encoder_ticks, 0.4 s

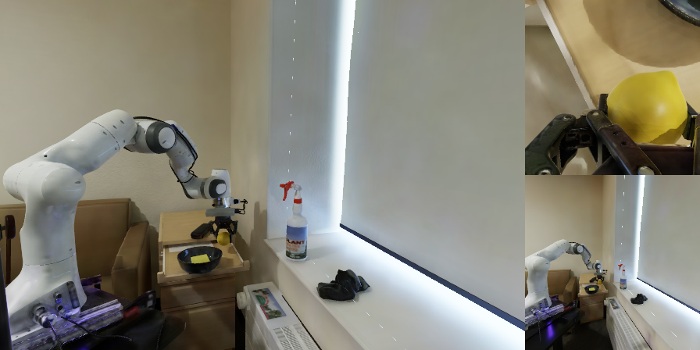R joints -4 55 1 -83 -6 138 -22, 715 -54 -12, -1 -5 -100, -35 93 -5, 62. Camera -380 -805 479, 89 44 -13, 45 -89 1
2000,2671,2057,1108,1978,3614,1803,62

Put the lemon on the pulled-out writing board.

2011,2744,2056,1191,1980,3592,1818,22
